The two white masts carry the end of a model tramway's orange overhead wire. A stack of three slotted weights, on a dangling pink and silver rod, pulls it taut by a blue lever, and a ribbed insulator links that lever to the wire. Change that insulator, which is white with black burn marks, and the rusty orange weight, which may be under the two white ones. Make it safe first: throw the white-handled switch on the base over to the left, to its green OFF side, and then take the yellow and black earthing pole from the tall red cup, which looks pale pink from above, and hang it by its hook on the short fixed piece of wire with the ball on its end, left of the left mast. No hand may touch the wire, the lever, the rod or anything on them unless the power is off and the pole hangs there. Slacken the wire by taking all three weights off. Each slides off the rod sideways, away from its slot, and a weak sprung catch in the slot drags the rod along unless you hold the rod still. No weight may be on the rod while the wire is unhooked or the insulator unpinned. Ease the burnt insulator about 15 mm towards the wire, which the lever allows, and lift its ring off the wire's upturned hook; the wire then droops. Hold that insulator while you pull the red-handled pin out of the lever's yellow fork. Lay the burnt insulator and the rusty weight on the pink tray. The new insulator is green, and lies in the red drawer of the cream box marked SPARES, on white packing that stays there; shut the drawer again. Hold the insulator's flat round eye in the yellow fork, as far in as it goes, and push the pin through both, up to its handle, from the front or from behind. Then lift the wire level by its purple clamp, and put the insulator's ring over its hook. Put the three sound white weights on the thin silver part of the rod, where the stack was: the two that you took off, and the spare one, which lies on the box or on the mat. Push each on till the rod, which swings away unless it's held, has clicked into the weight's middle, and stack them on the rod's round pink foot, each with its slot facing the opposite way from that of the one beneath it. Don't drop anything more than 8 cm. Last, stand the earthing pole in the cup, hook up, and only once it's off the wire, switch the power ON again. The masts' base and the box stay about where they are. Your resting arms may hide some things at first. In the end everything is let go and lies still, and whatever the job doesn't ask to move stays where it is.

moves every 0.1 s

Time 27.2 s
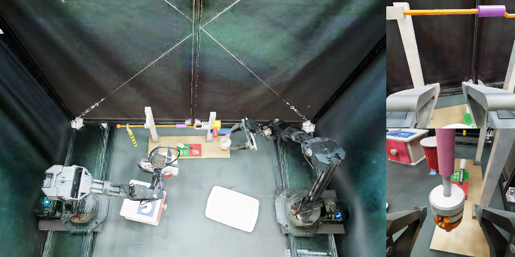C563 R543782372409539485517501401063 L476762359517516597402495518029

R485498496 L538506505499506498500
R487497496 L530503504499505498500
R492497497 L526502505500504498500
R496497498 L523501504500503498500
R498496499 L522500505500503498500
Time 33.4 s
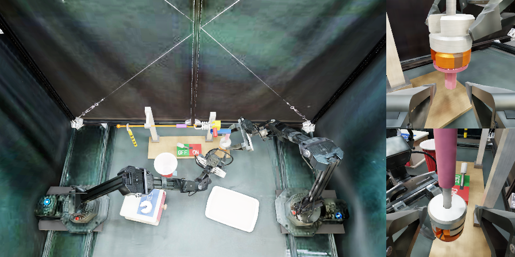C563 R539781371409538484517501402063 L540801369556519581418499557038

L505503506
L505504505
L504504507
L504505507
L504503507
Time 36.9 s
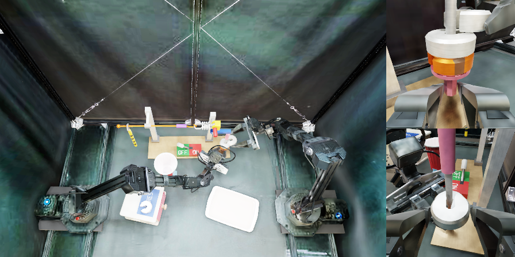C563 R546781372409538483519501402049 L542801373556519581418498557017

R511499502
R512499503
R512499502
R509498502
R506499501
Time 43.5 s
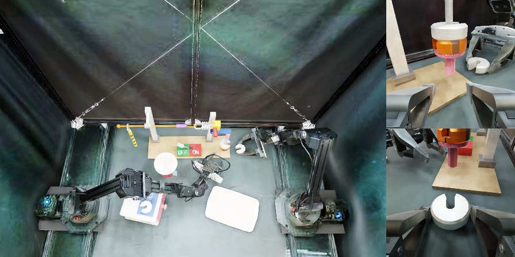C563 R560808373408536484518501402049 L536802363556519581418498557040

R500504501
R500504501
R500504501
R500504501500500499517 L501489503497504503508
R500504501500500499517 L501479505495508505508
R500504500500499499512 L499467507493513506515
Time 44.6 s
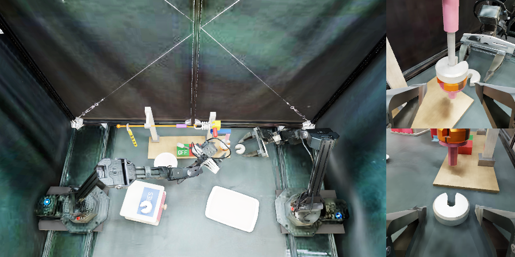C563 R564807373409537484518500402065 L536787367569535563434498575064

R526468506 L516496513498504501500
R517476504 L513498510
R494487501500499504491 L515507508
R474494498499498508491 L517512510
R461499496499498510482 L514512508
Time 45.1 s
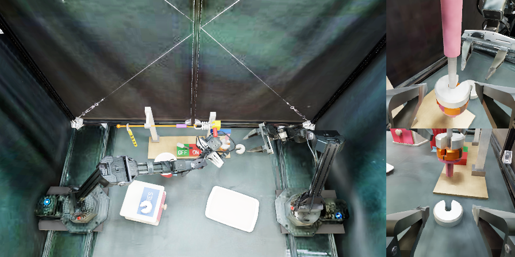C563 R565799375407532485517501401054 L541783372571535561435498576064

R455504494498498510487 L507510505
R458506494498499509493 L504510500
R463504494498499507500 L503510498
R468504495499499505500 L503510499
R479502496 L504510499
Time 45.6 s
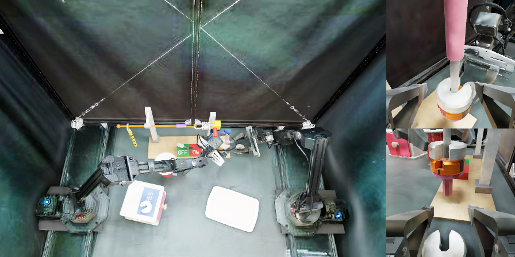C563 R550801373404522484517501401044 L542783373571535561435498576064

R481501496 L503510499
R483500497 L503509498
R483501497 L503509498
R487501496 L503509498
R488501496 L503509498
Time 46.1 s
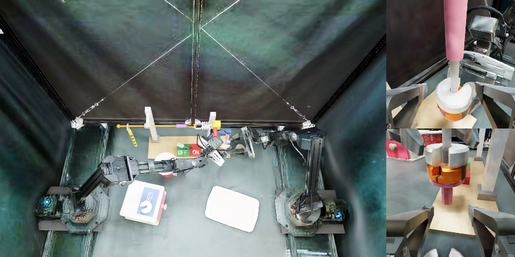C563 R544802372404521484517501401044 L542784373571535561435498576064

R489500497 L503509498
R488500496 L503508498
R488500497 L503505499
R487500497 L502502499
R489500497 L501501499
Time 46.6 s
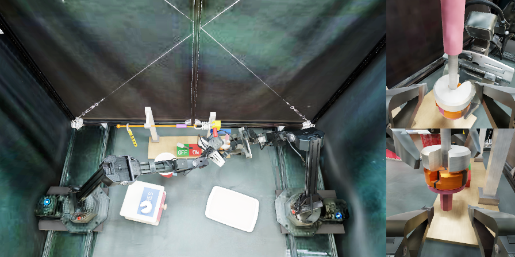C563 R541802372404521484517502401044 L543786373571536561435498576064

R492501497
R495501498
R496501498
R496500498
R496500498
R496500498
R496500498
R496500498
R497500498
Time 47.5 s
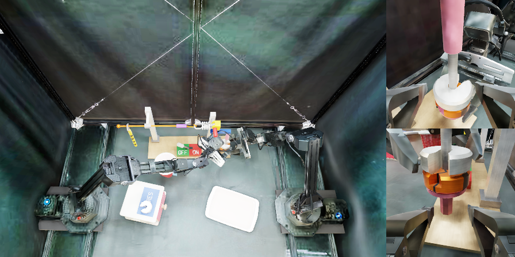C563 R539802371404521483517502402044 L543786373571536561435498576064

R499501498
R499500499
R500500500
R500500500500500500463 L500500500500500500472
R500501499500500500463 L500500500500500500472
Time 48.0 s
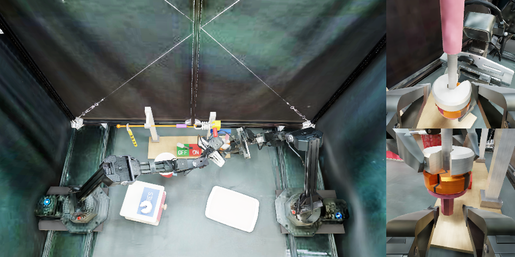C563 R539802371404521483518501402023 L543786373571536561435498576051

R500501499500500500477 L500500500500500500483
R500500500500500500491 L501500499500500500487
R500500500500500500491 L500500500500500500487
R500500500500500500491 L500501499500500500487
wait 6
L494500499
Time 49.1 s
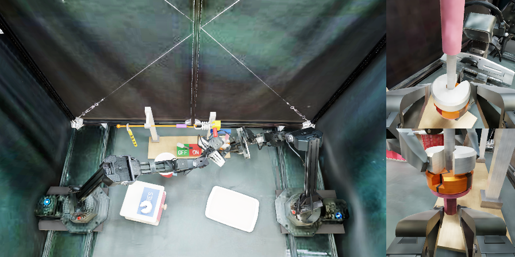C563 R539802371404521483518501402016 L543786373571536561435498576050

L488500499
L482499499
L480499500
L483499500
L486498499
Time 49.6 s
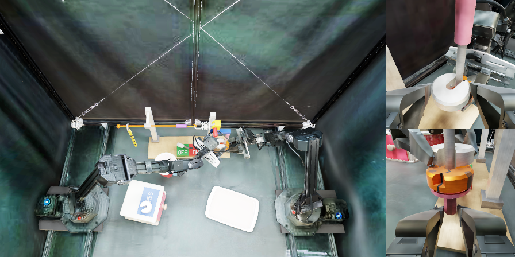C563 R539802371404521483518501402016 L537786373571536561436498576050

L487498500
L487498500
L487498501
L488498502
L487497503
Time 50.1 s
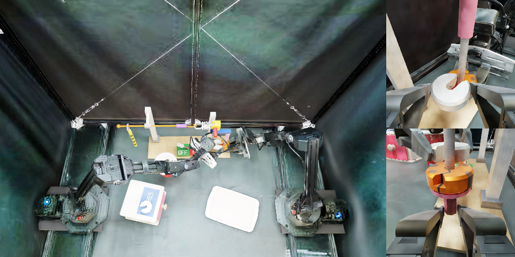C563 R539802371404521483518501402016 L534786371571536560436498577050

L489498504
L491497505
L494494505
L496492505
L496492505
L496492505
L497491505
L497491505
L496492505
L496492505
L497491505
L497491505
L496492505
L496492505
L497491505
L497491505
L496492505
L497491505
L497491505
L496492505
L496492505
L497491505
L497491505
L496492505
L496492505
L497491505
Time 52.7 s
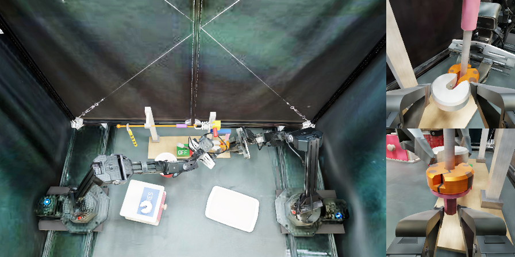C563 R539802371404521483518501402016 L532787371571537560436497577050

R501500500500500500525 L494486496500499498490
R501500499500500500525 L491482487500499497490
R500500500500500500518 L501485476499499496490
L514491467499499497490
L521498462499499497490
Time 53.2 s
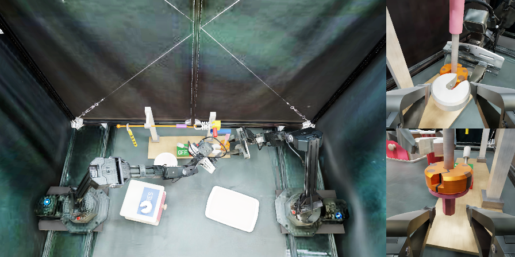C563 R539802371404521482518501402040 L533784364571536561435501576050

L517499475
R507500502 L518511484499500500490
R515500504 L521519490
R521500506 L526524489
R517499505 L520517489
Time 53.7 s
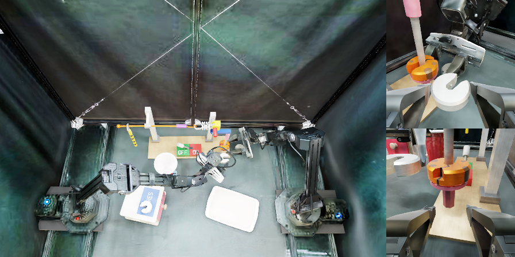C563 R543802372404522482518502402040 L542791356571536560435502576050

R518500504 L521518490501501501490
R518500502 L521522496
R520500503 L522524499502500502490
R516500502 L516517500
R509500500 L512513499
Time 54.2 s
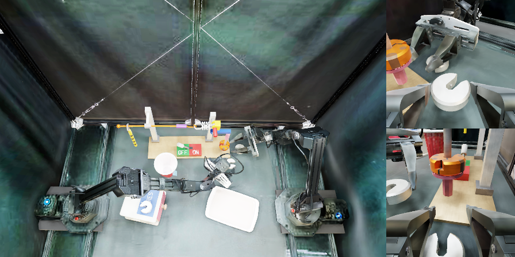C563 R549802373404521483518502402040 L550800353571537560435499576050

R504500499 L509513500
R503500499 L506511501
R502500499 L505508501
R502500499 L504506501
R502500499 L503506501
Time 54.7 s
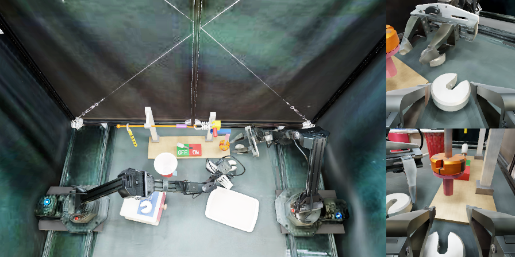C563 R550802373404522482519502402040 L552806353570537561435499576050

R502500499 L502502501
R502500499 L502503500
R502500499 L502502501
R502500500 L502505500
L502504500
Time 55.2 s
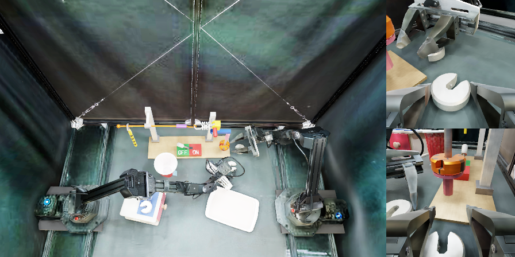C563 R550802373404521482518502402040 L553809353571537561435499576050

hold
hold
hold
hold
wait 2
R502493499499505498506 L500501500500500500516
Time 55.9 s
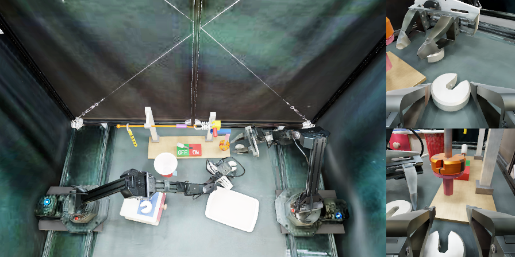C563 R550802373404521483517501402041 L553809353571536561435499576051

R503486498499509495506 L500501500500500500516
R502477498500514493512 L500500500501500500512
R501472499501517492509
R498474496501518492513 L494491495
R494478493501517491508 L488484489
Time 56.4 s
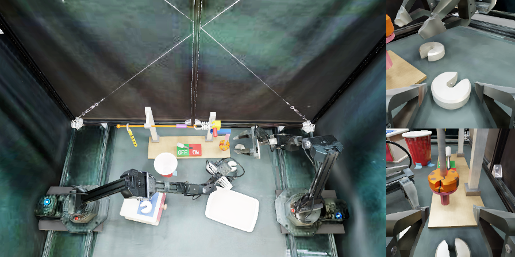C563 R551793373405531505494500400059 L552809353570536561435498576064

R487486493501513493508 L483472484
R482491495501509495500 L481462482
R485495497500505497500 L487464489
R483497499 L485474508503494496491
R480499501 L480484525506488494491
